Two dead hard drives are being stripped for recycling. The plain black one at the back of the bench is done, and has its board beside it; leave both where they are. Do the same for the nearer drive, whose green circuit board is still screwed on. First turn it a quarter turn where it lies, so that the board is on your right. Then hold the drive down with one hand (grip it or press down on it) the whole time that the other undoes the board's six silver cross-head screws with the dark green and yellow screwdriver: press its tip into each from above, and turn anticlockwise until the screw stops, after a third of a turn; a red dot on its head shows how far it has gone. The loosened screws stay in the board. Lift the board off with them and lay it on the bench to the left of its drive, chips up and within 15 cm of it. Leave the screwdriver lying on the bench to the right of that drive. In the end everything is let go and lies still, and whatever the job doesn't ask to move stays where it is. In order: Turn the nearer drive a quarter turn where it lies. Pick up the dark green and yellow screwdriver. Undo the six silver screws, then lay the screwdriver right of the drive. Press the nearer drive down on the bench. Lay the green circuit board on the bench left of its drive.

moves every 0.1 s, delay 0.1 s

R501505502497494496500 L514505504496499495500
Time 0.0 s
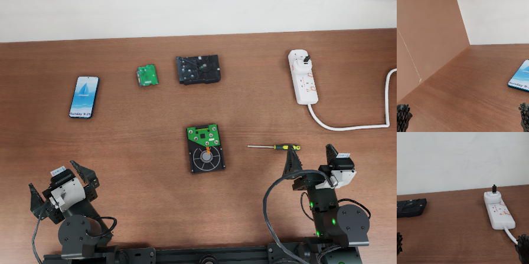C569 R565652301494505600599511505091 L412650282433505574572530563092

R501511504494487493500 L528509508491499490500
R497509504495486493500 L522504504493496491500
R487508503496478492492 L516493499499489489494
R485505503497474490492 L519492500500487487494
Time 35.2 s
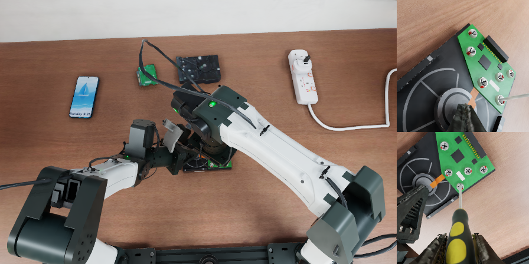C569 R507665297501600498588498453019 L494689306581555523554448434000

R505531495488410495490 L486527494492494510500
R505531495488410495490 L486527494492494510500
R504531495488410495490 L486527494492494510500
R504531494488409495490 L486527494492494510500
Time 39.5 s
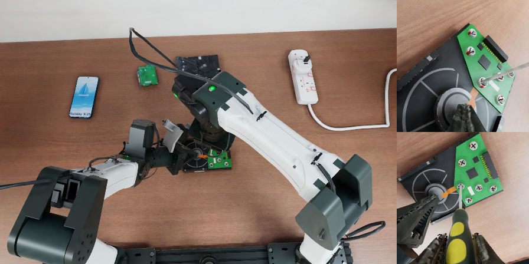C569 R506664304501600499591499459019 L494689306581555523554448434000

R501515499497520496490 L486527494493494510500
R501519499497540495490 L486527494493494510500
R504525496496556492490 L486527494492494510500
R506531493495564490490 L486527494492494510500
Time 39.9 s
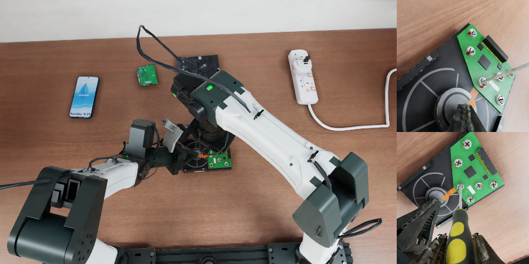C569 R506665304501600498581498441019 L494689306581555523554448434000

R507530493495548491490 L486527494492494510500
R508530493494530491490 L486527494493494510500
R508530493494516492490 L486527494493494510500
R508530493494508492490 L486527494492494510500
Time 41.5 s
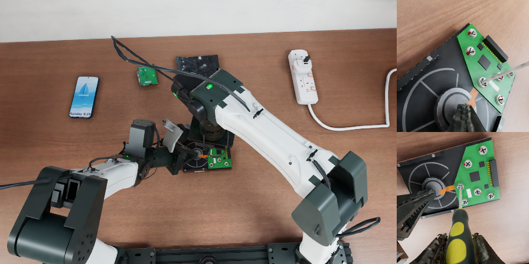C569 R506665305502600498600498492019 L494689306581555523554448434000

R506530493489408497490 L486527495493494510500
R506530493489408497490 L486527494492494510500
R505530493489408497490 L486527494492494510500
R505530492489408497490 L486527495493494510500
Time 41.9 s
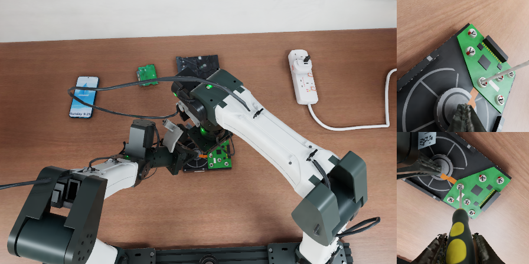C569 R506665306503600498570499571019 L494689306581555523554448434000

R504511494496432499490 L486527495493494510500
R502491495502457502490 L486527494492494510500
R503480494505477504490 L486527494492494510500
R503469493508487507490 L486527494493494510500
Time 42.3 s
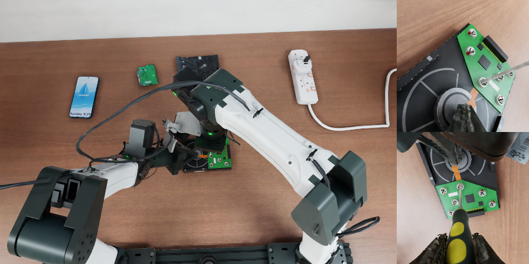C569 R506664307502600499517500599019 L494689306581555523554448434000

R504472492507503506490 L486527495493493510500
R504481492505517505490 L486527494492494510500
R507493490502541504490 L486527494492494510500
R511499488501561504490 L486527494493494510500
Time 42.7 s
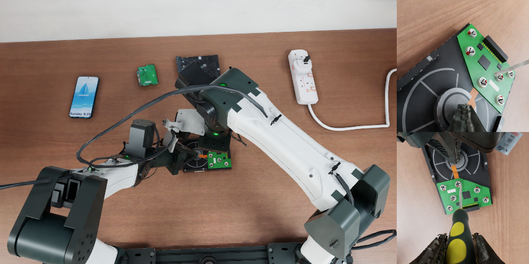C569 R507658306497600505522496598019 L494689306581555523554448434000

R515498487500575506490 L486527494493494510500
R518495488500582508490 L486527494492494510500
R517494490499585508490 L486527494492493510500
R515495492497587507490 L486527494493494510500
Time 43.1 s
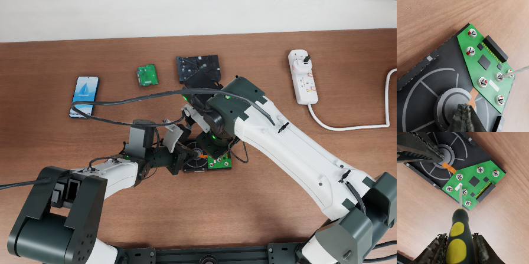C569 R511659302498600505579499561019 L494689306581555523554448434000

R509499495496588506490 L486527494492494510500
R504504495494588504490 L486527494493494510500
R502505495495563503490 L486527494493494510500
R501507496497539502490 L486527494492493510500
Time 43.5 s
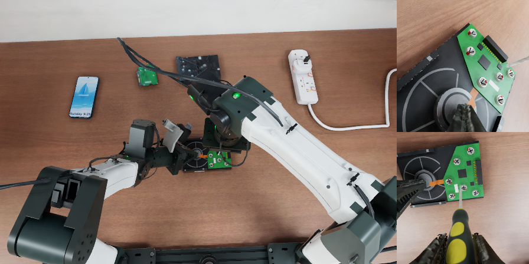C569 R513659302498600505598503483019 L494689306581555523554448434000

R501507496498519500490 L486527494492494510500
R503507496498510499490 L486527494492494510500
R503507496498505499490 L486527494493494510500
R503507496 L486527494493494510500
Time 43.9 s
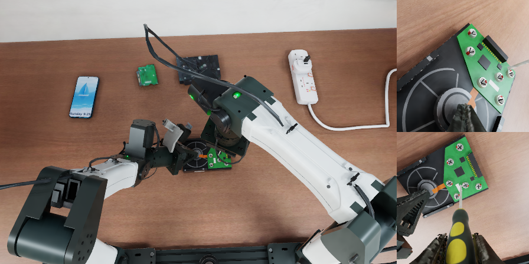C569 R513659301497600504591504460019 L494689306581555523554448434000

R503507496 L486527494492494510500
R503507496 L486527494492493510500
R502505497 L486527494493494510500
R501502499 L486527494493494510500
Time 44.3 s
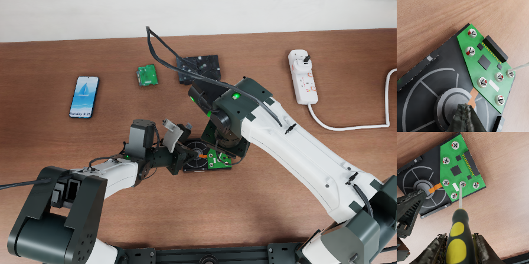C569 R513660300498600502591503458019 L494689306581555523554448434000

L486527494493494510500
L486527494492494510500
L486527494492494510500
L486527494493494510500
L486527494493494510500
R499502501 L486527494492493510500
R498504501 L486527494492494510500
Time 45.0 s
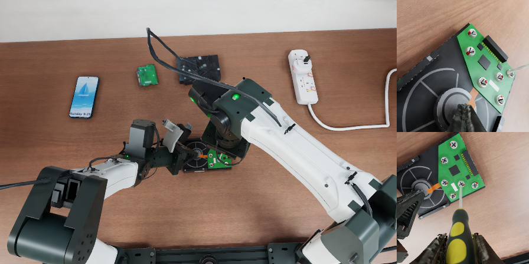C569 R513661300498600502591503458019 L494689306581555523554448434000

R499507501498500498490 L486527494492494510500
R499510500497500497490 L486527494493494510500
R499513500496500497490 L486527495493494510500
R499512500496500497490 L486527494492494510500
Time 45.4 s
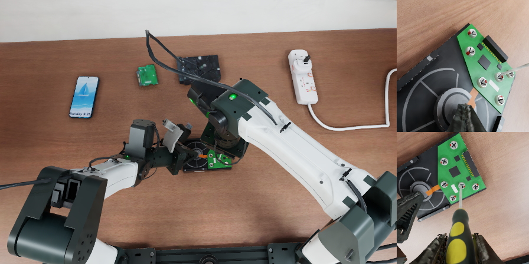C569 R513663301499600501591501458019 L494689306581555523554448434000

R500512500497500497490 L486527494492494510500
R500512500496499497490 L486527494493494510500
R500515500496519496490 L486527494493494510500
R500519500496540494490 L486527494492494510500
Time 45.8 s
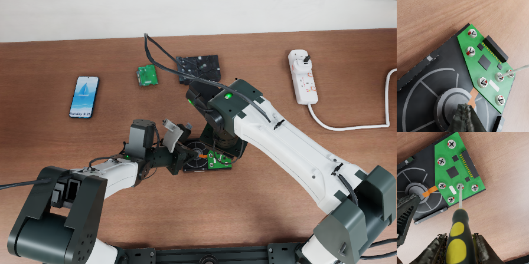C569 R513665301501600499590499457019 L494689306581554523554448434000

R503525497495556492490 L486527494492493510500
R505531494494565489490 L486527494493494510500
R506530494493549490490 L486527494492494510500
R506530494493531490490 L486527494493494510500
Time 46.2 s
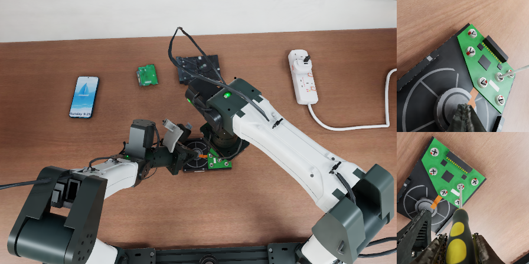C569 R512665301500600498560498420019 L494689306581554523554448434000

R506530494492515491490 L486527494493494510500
R507530494492508491490 L486527494492494510500
R507530494492504491490 L486527494492493510500
R507530494492503491490 L486527494493494510500
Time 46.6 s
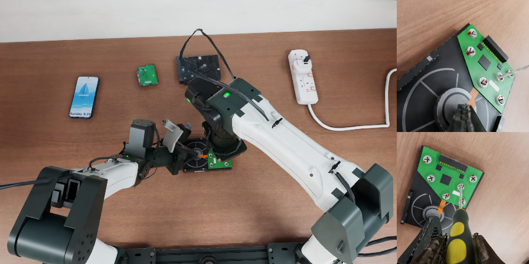C569 R512665301500600498545498411019 L494689306581554523554448434000

R507530494492502491490 L486527494492494510500
R507530494492501491490 L486527494493494510500
R507530494491476492490 L486527494493494510500
R507530493490451494490 L486527494492494510500
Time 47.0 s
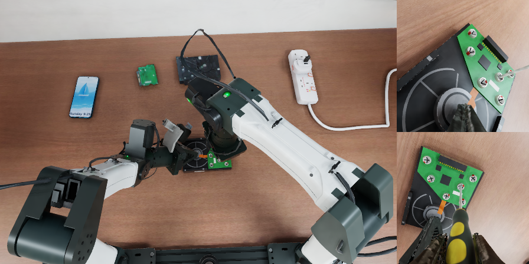C569 R512665301500600498545498411019 L494689306581554523554448434000

R507530494490430495490 L486527494492493510500
R507530494489418495490 L486527494493494510500
R507530494489413496490 L486527494492494510500
R506530494489410496490 L486527494493494510500
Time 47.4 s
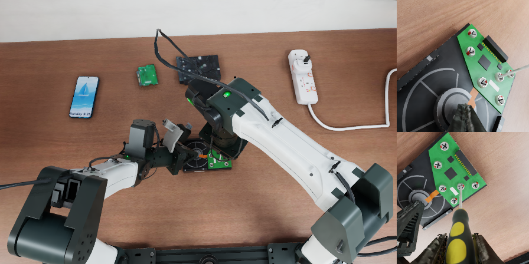C569 R513665301501600498588498452019 L494689306581554523554448434000

R505530494489409497490 L486527494493493510500
R505530494489408497490 L486527494492494510500
R504530493488408497490 L486528494492494510500
R504530493488408497490 L486527494493494510500
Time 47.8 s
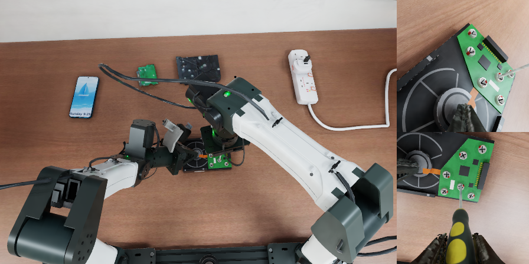C569 R513665302502600498594499535019 L494689306581554523554448434000

R504530493488408497490 L486527494493493510500
R504530493488408497490 L486527494492493510500
R502510495495433499490 L486528494492494510500
R500490496502458502490 L486527494493494510500
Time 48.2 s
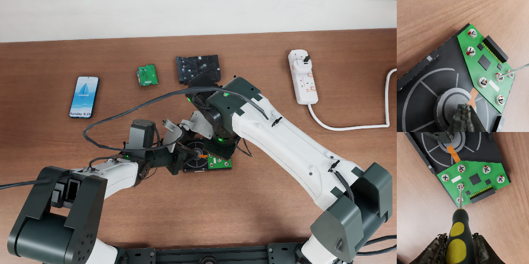C569 R513665303502600499536500593019 L494689306581554523554448434000

R501479495505477504490 L486527494493494510500
R501468494508488507490 L486527494492494510500
R501472494507504506490 L486527494492494510500
R501479494506517505490 L486527495493494510500
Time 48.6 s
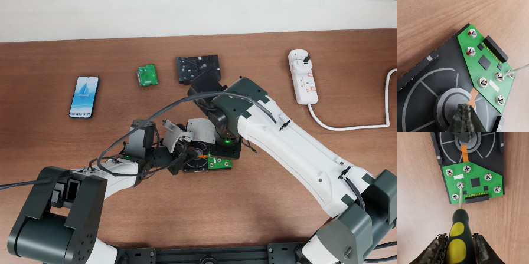C569 R513661303499600503513497599019 L494689306581554523554448434000

R504490492502541504490 L486527494493494510500
R508495491501561505490 L486527494493494510500
R511494491500575507490 L486527494493494510500
R512491492500582508490 L486527494493494510500
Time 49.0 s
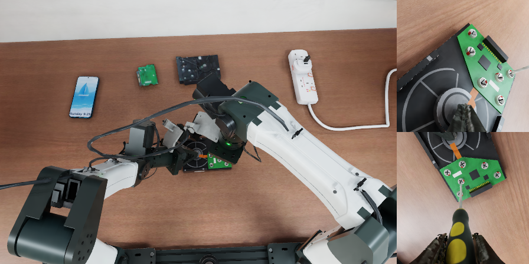C569 R515660300498600504550497587019 L494689306581554523554448434000

R511491494499585508490 L486527494493494510500
R509492496498587507490 L486527494493494510500
R505496499496588506490 L486527494493494510500
R501499500495588504490 L486527494493494510500
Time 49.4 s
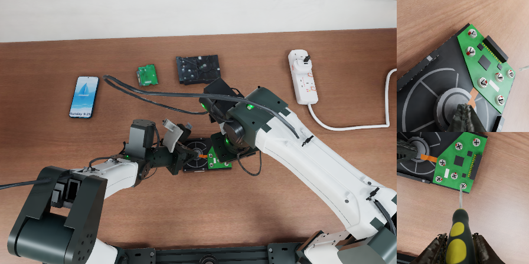C569 R518659298498600505597501523019 L494689306581554523554448434000

R500501499496564503490 L486527494493494510500
R498503501497539502490 L486527494493494510500
R498501501498520501490 L486527494493494510500
R499501500499510500490 L486527494493494510500
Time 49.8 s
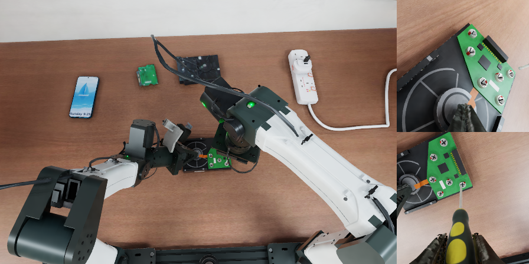C569 R518660298498600503593503464019 L494689306581554523554448434000

R499500500500505500490 L486527494493494510500
L486527494493494510500
L486527494493494510500
L486527494493494510500
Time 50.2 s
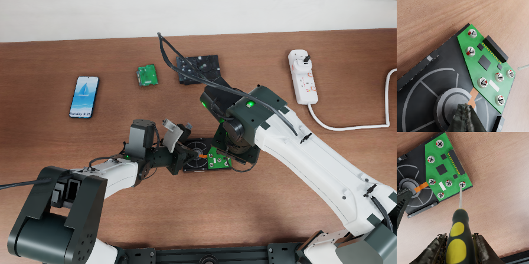C569 R518660297498600503591503459019 L494689306581554523554448434000

L486527494493494510500
L486527494493494510500
R499501500499499500490 L486527494493494510500
R499503501 L486527494493494510500
R498507501498499498490 L486527494492494510500
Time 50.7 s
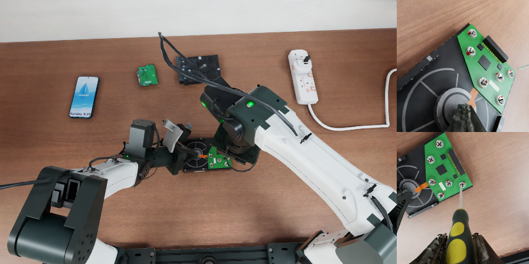C569 R518661297498600503591503458019 L494689306581554523554448434000

R498510501497499498490 L486527494493494510500
R498512501496500497490 L486527494493494510500
R499511501496500497490 L486527494492494510500
R499510501497500498490 L486527494493494510500
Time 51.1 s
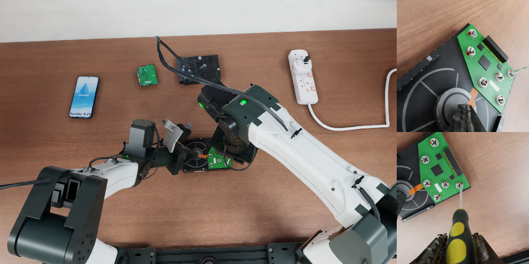C569 R518664298501600499591499458019 L494689306581554523554448434000

R499512501496500497490 L486527495493494510500
R500515500496519496490 L486527494493494510500
R501518499496539495490 L486527494493494510500
R503524496495556492490 L486527494493494510500
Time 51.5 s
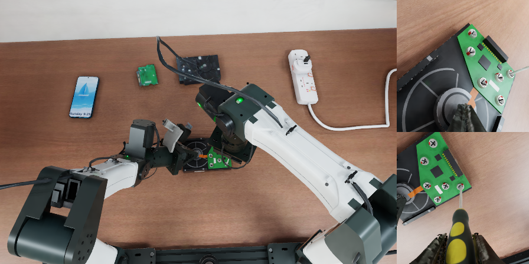C569 R518665298501600498587498451019 L494689306581554523554448434000

R506530493493564489490 L486527494492494510500
R507529493493549490490 L486527494493494510500
R507529492492531491490 L486527495493494510500
R508529492492515492490 L486527494493494510500
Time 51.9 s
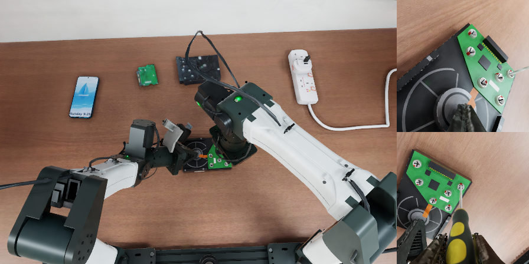C569 R517665298501600498552497415019 L494689306581554523554448434000

R508529492492508492490 L486527494493494510500
R508529491491504492490 L486527494493494510500
R508529491491503492490 L486527494493494510500
R508529491491502492490 L486527494493494510500
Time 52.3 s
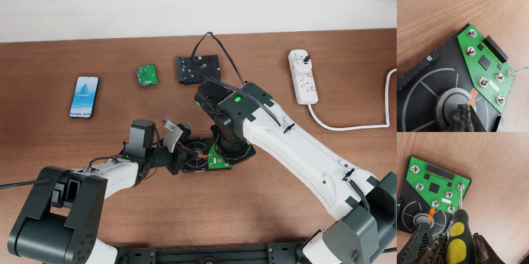C569 R517665298501600498544497410019 L494689306581554523554448434000

R508529491491501492490 L486527494493494510500
R508529491490476493490 L486527494493494510500
R508529492489451495490 L486527494493494510500
R508529492489430496490 L486527494493494510500
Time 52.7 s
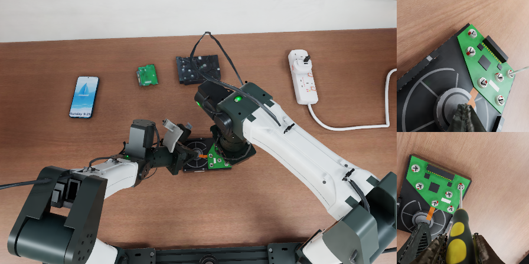C569 R517665298501600497551497414019 L494689306581554523554448434000

R508529492488418497490 L486527494493494510500
R507529492488413497490 L486527494493494510500
R507529492488410497490 L486527494493494510500
R507529492488409498490 L486527494493494510500
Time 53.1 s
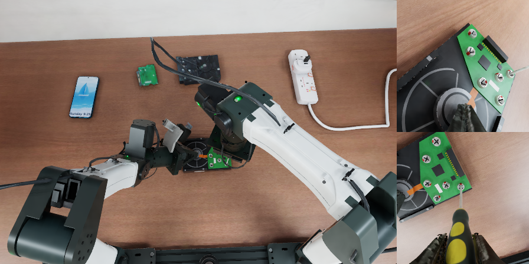C569 R518665298502600497596497471019 L494689306581554523554448434000

R506529492488409498490 L486527494493494510500
R506529492487408498490 L486527494493494510500
R506529492487408498490 L486527494492494510500
R506529492487408498490 L486527494493494510500
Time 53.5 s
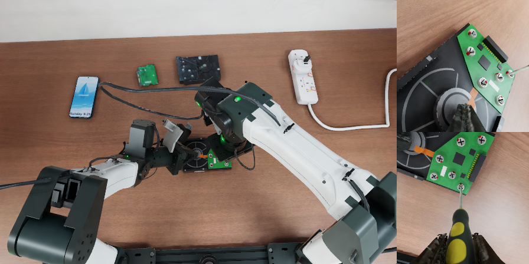C569 R518665299503600498584499554019 L494689306581554523554448434000

R506529491487408498490 L486527495493494510500
R503509494495433500490 L486527494493494510500
R501490496503458503490 L486527494493494510500
R502478494506477505490 L486527494493494510500
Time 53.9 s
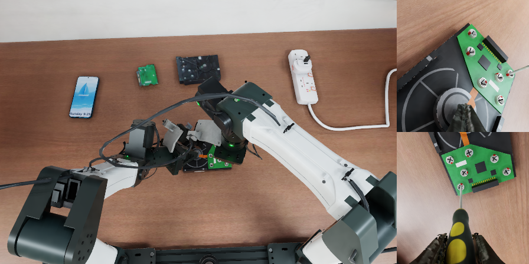C569 R517665300503600499523501597019 L494689306581554523554448434000

R503467494510487508490 L486527494493494510500
R502472496508504507490 L486527494493494510500
R500482497506517505490 L486527494493494510500
R496493505502542504490 L486527495493494510500
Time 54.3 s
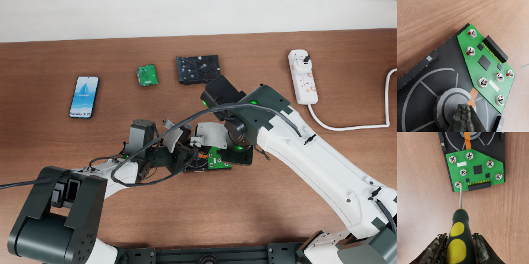C569 R518658300497600506515495599019 L494689306581554523554448434000

R493497512501561505490 L486527494493494510500
R489497523500575507490 L486527494493494510500
R486497532499581508490 L486527495493493510500
R486497534498585508490 L486527494493493510500
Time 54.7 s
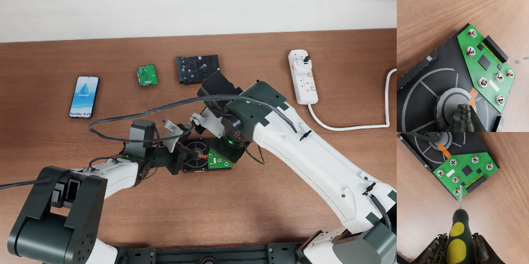C569 R516658303497600507565497576019 L494689306581554523554448434000

R489497532496587508490 L486527494492494510500
R491499524494588506490 L486528494492494511500
R492502516493588505490 L486527495493494511500
R494503509495564504490 L486527495493494510500
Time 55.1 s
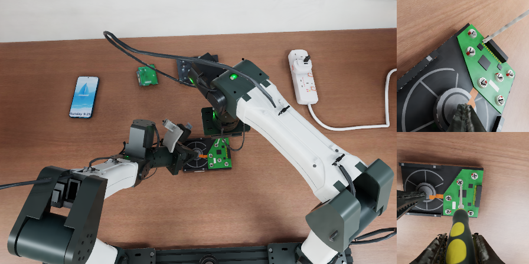C569 R512659312499600505600501502019 L494689306581554523554448434000

R496502505498539503490 L486527495493494510500
R498499503500520503490 L486527494493494510500
R499497503501510502490 L486527495493494510500
R500497502500505501490 L486527494492494510500
